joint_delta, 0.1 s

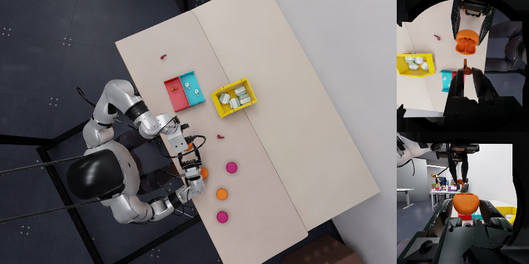R joints -18 -22 7 5 41 -7 70, 257 -25 153, 16 95 25, 99 -17 2, 49. L joints -130 50 -87 -12 -64 73 -54, 253 36 200, 12 -15 -98, -99 -2 -12, 16. Camera 290 -60 1077, 3 8 -100, 92 -40 0

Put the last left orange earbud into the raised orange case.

R500500500500500500500457 L477464468533551453431494
